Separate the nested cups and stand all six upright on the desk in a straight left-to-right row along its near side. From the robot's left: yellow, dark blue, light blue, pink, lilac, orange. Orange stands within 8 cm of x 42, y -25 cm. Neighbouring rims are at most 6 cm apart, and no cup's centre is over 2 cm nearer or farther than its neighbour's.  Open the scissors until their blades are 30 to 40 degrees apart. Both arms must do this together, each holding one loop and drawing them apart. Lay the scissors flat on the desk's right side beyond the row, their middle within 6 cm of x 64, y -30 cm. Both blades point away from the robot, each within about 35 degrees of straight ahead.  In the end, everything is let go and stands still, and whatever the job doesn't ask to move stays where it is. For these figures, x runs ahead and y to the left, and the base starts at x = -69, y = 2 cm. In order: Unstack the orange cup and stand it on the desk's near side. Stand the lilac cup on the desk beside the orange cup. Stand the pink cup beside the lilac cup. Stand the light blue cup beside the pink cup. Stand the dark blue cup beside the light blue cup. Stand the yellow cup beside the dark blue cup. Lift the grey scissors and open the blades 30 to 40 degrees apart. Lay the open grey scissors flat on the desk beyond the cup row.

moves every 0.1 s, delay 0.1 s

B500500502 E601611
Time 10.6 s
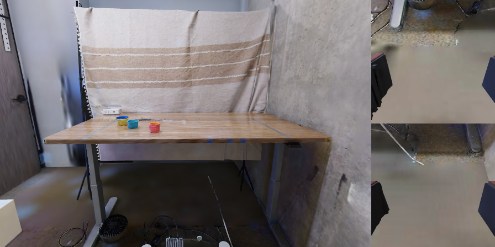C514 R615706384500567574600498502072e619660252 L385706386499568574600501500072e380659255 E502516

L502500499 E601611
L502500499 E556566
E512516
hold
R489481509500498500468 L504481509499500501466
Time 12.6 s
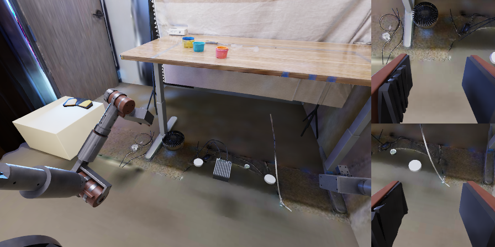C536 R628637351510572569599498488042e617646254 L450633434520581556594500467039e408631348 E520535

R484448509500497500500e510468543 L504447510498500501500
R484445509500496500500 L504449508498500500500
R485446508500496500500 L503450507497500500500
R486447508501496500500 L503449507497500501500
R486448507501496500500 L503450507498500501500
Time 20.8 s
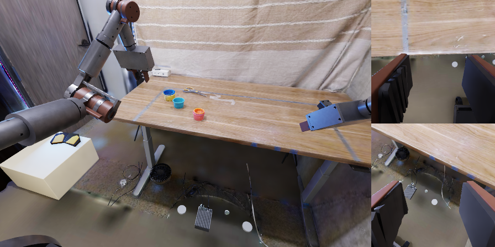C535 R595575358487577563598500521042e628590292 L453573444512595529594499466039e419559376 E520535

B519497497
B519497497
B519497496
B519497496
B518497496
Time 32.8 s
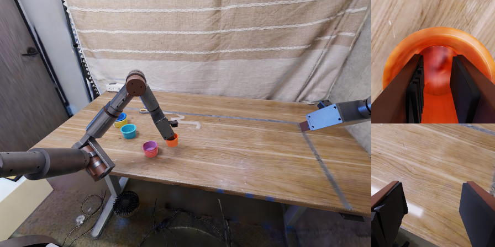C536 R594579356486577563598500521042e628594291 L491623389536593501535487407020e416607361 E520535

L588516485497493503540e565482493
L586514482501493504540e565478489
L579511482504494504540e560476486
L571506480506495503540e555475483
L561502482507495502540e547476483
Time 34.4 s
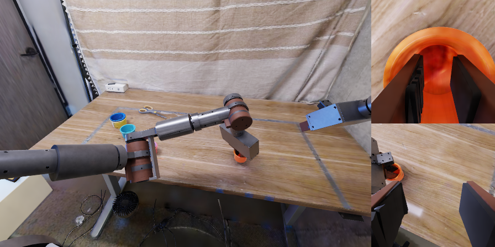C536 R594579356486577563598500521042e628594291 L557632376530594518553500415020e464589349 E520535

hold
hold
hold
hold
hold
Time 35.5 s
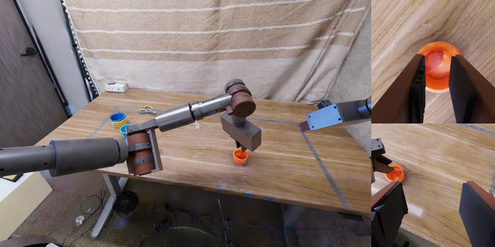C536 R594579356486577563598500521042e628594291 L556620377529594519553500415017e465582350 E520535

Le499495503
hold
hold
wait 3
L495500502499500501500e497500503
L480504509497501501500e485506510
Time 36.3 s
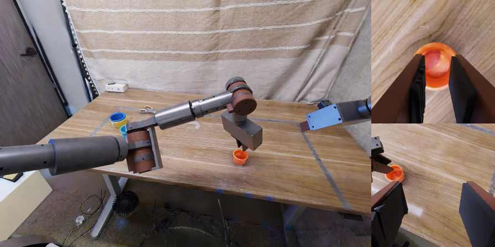C536 R594579356486577563598500521042e628594291 L556619376529594518553500415017e463581352 E520535

L459507517495503501500e467515520
L440509522494504501500e452520526
L423509527494505502500e438522528
L411507524495507502500e429521525
L402502521498507502500e420519521
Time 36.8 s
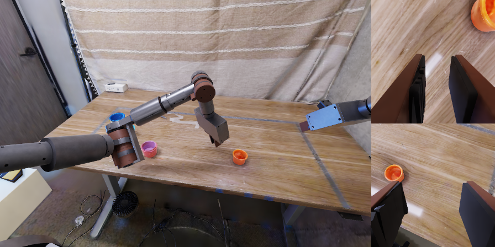C536 R594579356486577563598500521042e628594291 L527622386528596507546493411017e441589362 E520535

L398499514499508504500e419513515
L399496508501510505500e421506509
L408493502503510505500e427501503
L422492497504509505500e439497499
L442493495503507505500e455495498
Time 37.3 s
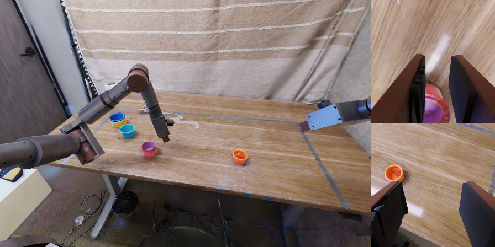C536 R594579356486577563598500521042e628594291 L476620390521598503529497404017e403594368 E520535

L466496497502503503500e474496498
L487498499e490498499
L497499500
hold
hold
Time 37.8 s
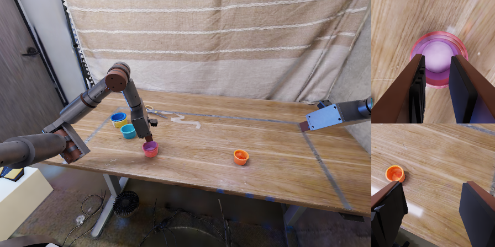C536 R594579356486577563598500521042e628594291 L463619388517598505525500403017e391593368 E520535

hold
L500506499500500501492
L500512499500500501492
L499513499
L499513499
L499511499
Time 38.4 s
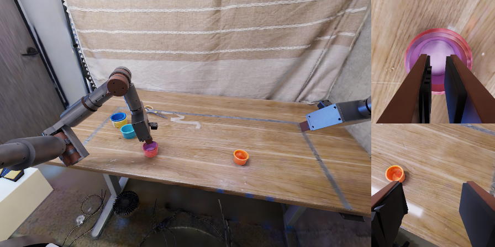C536 R594579356486577563598500521042e628594291 L463623388517598504525500403010e390596366 E520535

L499511499
L500513499
L500514499
L499514500
L499514500
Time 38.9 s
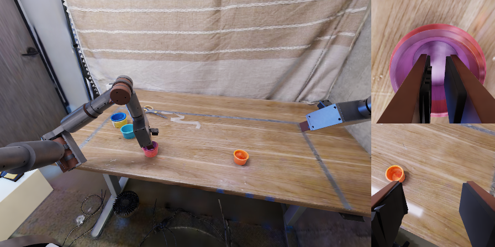C536 R594579356486577563598500521042e628594291 L463630388517598504525500403010e389599365 E520535

L500507499
L500501499500500500540
L500500500500500499540
L500500500500500500540
L500499500500500500540
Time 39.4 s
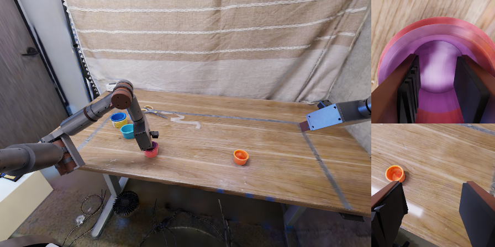C536 R594579356486577563598500521042e628594291 L463633388517598504524500403026e388601364 E520535

L500499500500500500540
L499487500500500500540
L500475500500500500540
L501459501500500500540
L501448501500500500540
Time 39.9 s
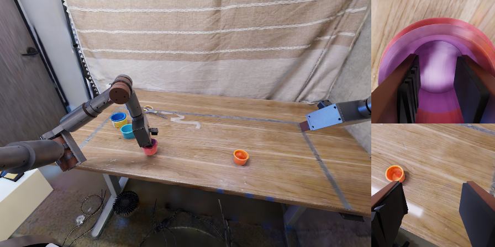C536 R594579356486577563598500521042e628594291 L462626387516599504524500403026e389598365 E520535

L502467502501500499540
L502490502501500499540
L500499500500500500540
L500499500500500500540
L508502501499499499540e506501500
L530508504497494498540e524505501
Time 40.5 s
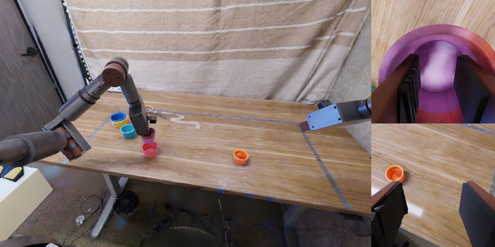C536 R594579356486577563598500521042e628594291 L463615388517598504524500403026e394591368 E520535

L556516505496488498540e547507501
L577521502496485499540e566506498
L591522495496485500540e579503493
L595521488498485501540e584498486
L589517482501486503540e580492481
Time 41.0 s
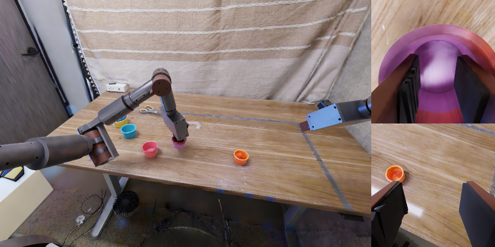C536 R594579356486577563598500521042e628594291 L499626389518598502549493413026e422594367 E520535

L578512479504489503540e571489477
L560506480505493502540e554489479
L535502487503496501540e532492486
L513499493501499500540e512496494
L502499499500500500540
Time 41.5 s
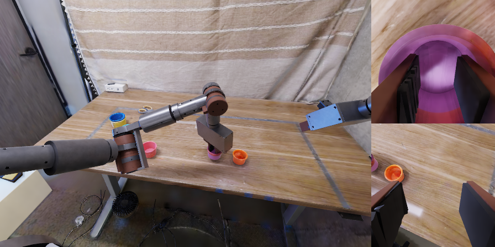C536 R594579356486577563598500521042e628594291 L531631380514598510561499421026e451590358 E520535

L500500500500500500540
L500499500500500500540
L500499500500500500540
L501505500500500500540
L501512500500500500540
L500507500500500500496
hold
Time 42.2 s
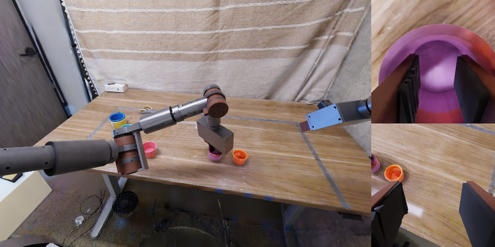C536 R594579356486577563598500521042e628594291 L531633381514598510562499422026e451591357 E520535

hold
hold
hold
hold
L500487500
L500475500
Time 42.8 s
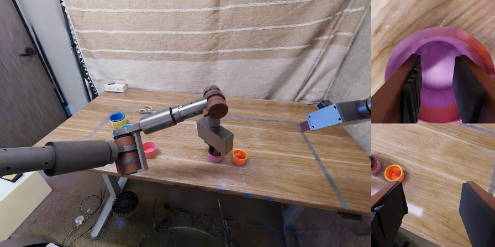C536 R594579356486577563598500521042e628594291 L531633381514598510562500422023e452590357 E520535

L501465501
L501460500
L501476501
L501493501
Le503502497
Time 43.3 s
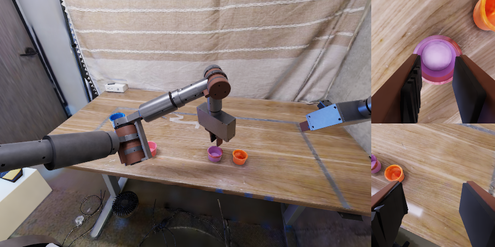C536 R594579356486577563598500521042e628594291 L531618381515598511562499422023e454582359 E520536

Le503502497
hold
hold
hold
L493501502499498500500e496502502
L475503507497494500500e481509509
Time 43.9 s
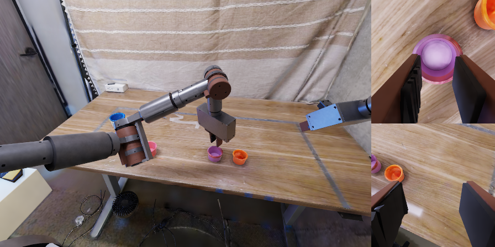C536 R594579356486577563598500521042e628594291 L531618381514598511563499422023e452583359 E520536

L451505513495490500500e461516516
L429507517495487500500e444521519
L414506517496484501500e432522518
L406503513497484502500e426518514
L406500507499486504500e426513509
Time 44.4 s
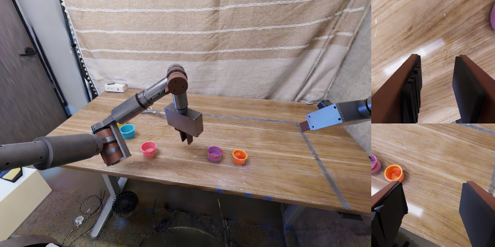C536 R594579356486577563598500521042e628594291 L497621387512599505578494438023e428591366 E520536

L414498502501488505500e434507504
L433496499502491504500e448503500
L461497499502495502500e469501499
L485499501e487500499
L497500500
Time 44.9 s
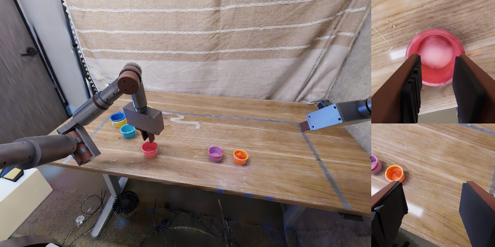C536 R593579356486577563598500521042e628594291 L462620388504600508588500452023e401595368 E520536

hold
hold
hold
L500505500500499500492
L500511500500499500492
L500513500e488498500
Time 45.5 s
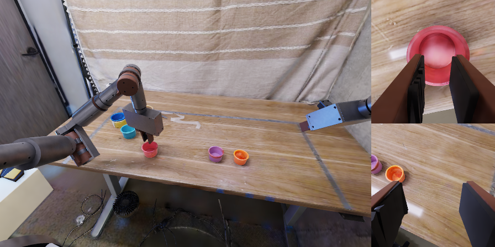C536 R594579356486577563598500521042e628594291 L462621388504600508588500453018e400595368 E520536

L500514499e487496501
L498511500
L498511500
L500513500
L500513499
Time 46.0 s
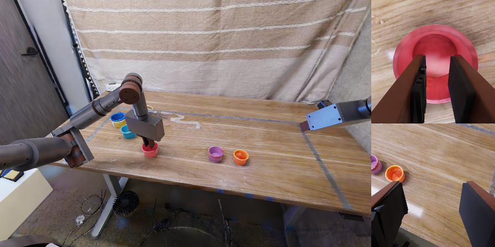C536 R594579356486577563598500521042e628594291 L463628387505600508589500454016e396597367 E520536

L499512499
L499511500
L500509500
L500504500500501500540
L500500500500501500540
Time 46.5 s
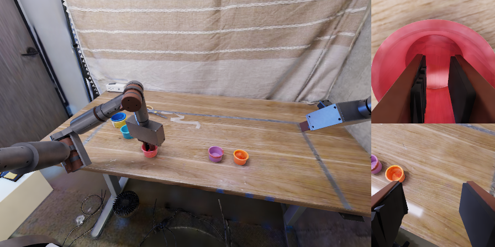C536 R594579356486577563598500521042e628594291 L463634387505600508589500453024e395600365 E520536

L500499500500500500540
L500500500500500500539
L500500500500500500539
L500492500500500500539
L500484500500500500539
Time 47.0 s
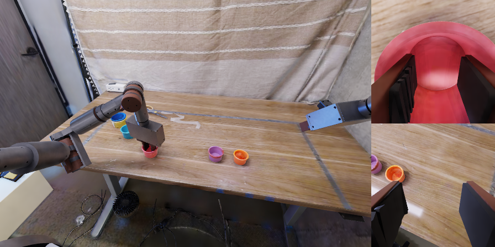C536 R594579356486577563598500521042e628594291 L463634387504600508588500453031e395599366 E520536

L500478501500500500539
L500475501500500500539
L501485501500500500539e499486506
L501496500500500500540e497492503
L499499500501499500540
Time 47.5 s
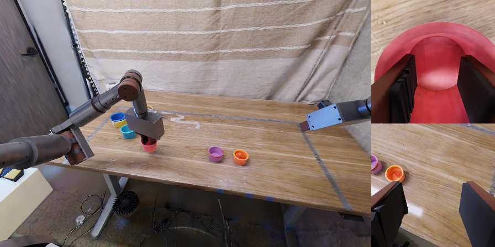C536 R594579356486577563598500521042e628594291 L463625387504600508588500452031e397594368 E520536

L500500500500499500540
L510502501499502499540e508500500
L534505503499506499540e528501501
L560509502499510499540e551500501
L577510498499513499539e565497498
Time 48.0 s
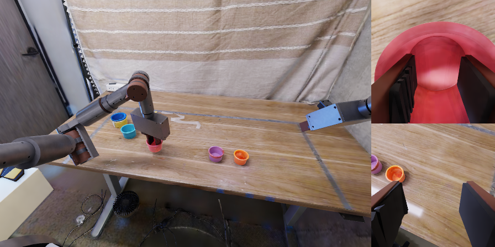C536 R594579356486577563598500521042e628594291 L472627388505600506585499448031e404594368 E520536

L578508494500514500539e568493494
L567505491501512501539e560491492
L542502492502508501539e538493493
L517499495501504500539e515497497
L503499499500500500539
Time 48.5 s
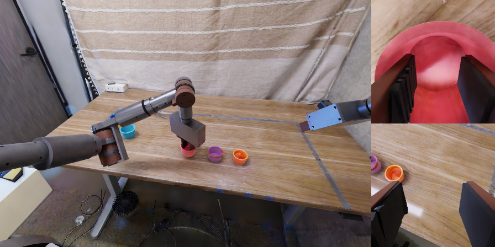C536 R594579356486577563598500521042e628594291 L504630385506600506573500431032e431591366 E520536

L500500500500499500539
L500500500500500500539
L500500500500500500539
L500506500500500500539
L500512500500500500539
L500507500500500500496
hold
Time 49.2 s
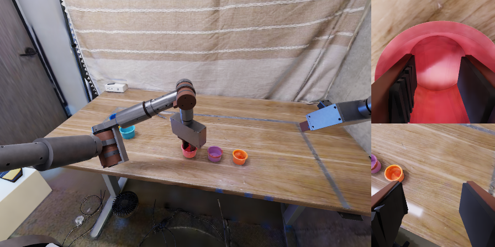C536 R594579356486577563598500521042e628594291 L504632385507600507573500431032e432592366 E520536

hold
hold
hold
hold
L500487500
L500475500
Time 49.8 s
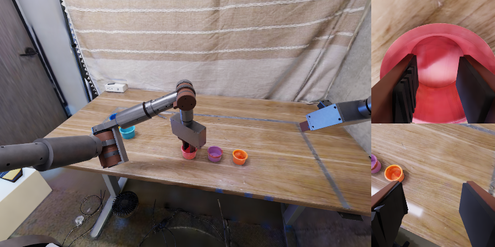C536 R594579356486577563598500521042e628594291 L504632385506600506573500431029e432592366 E520536

L501466500
L501460501
L501476501
L501494500e505501498
Le505504497
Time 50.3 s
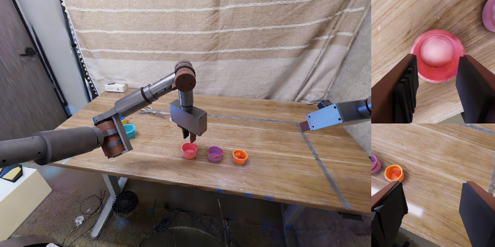C536 R594579356486577563598500521042e628594291 L504618386507600507573500431029e434584367 E520536

hold
hold
hold
L487502510499495500500e490504502
L450508535498484498500e461514506
L405512559499471497500e428524507
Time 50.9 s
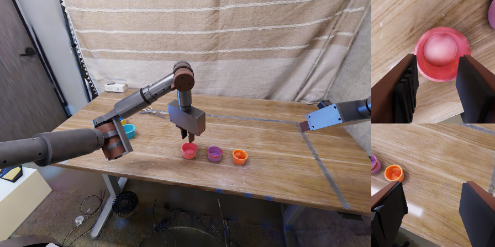C536 R594579356486577563598500521042e628594291 L499619389507600506576498436029e430586367 E520536

L371510567502462498500e409524502
L357502559505461500500e405516494
L371493542506467502500e418506489
L415492522505480502500e448501491
L467495508503493501500e480500495
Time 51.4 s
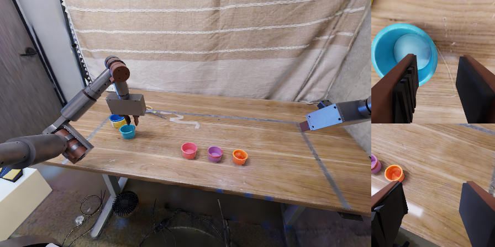C536 R593579356486577563598500521042e628594291 L435619417502599516600499492029e390595366 E520536

L494500501
hold
hold
hold
hold
L500505500500499500490
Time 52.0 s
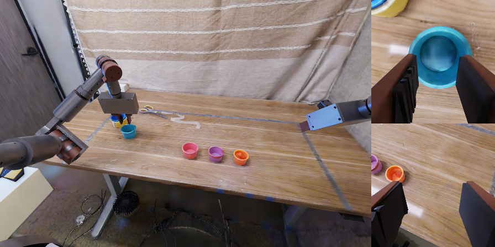C536 R594579356486577563598500521042e628594291 L431619418501598518600500496029e385595365 E520536

L501511500500499500490
L501514500
L501514500
L501512500
L500512499
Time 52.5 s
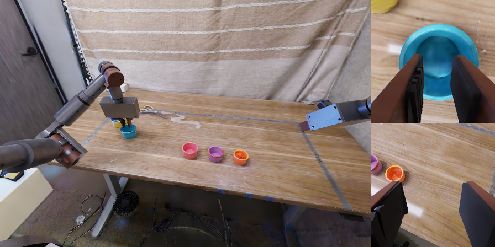C536 R594579356486577563598500521042e628594291 L431625419501598518600500497020e384598364 E520536

L500513499e494503497
L500513500e494503497
L499513500
L500513499
L500508499
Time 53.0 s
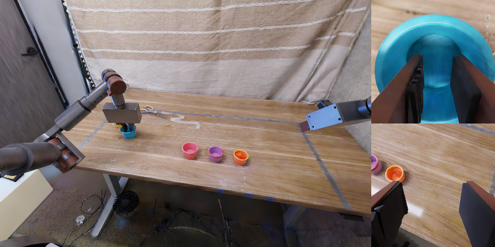C536 R594579356486577563598500521042e628594291 L432632418501598518600500496020e383601362 E520536

L500502500499501500540
L500500500500501500540
L500500500500500500535
L500500500500500500535
L500499500500500500535
